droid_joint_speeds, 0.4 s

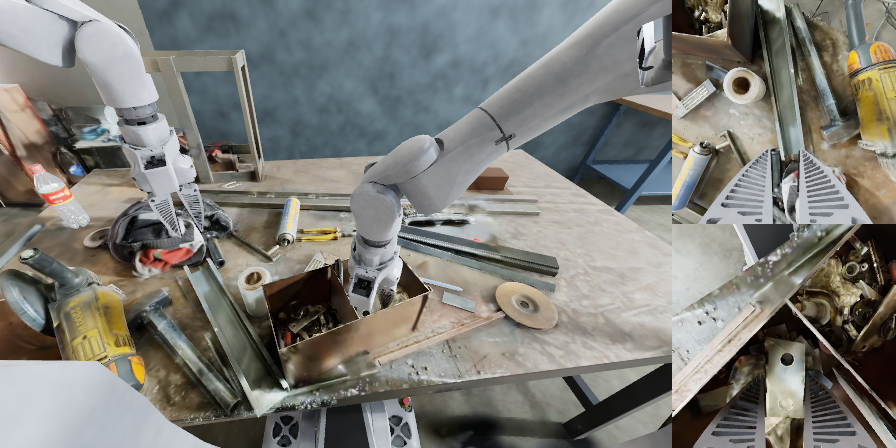R joints 25 -23 -133 -124 5 -27 52, 156 -60 84, 16 -7 -98, 36 93 0, 51. L joints -53 55 153 -93 -5 -36 -61, 241 350 234, 5 3 -100, -50 87 0, 34. Base. Camera -222 24 620, 78 0 -63, 0 -100 1

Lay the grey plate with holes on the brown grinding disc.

[-0.02, -0.03, 0.03, 0.00, -0.04, 0.00, 0.03, 0.70, 0.00, 0.00, 0.00, 0.00, 0.00, 0.00, 0.00, 0.71, 0.000, 0.000, 0.000]
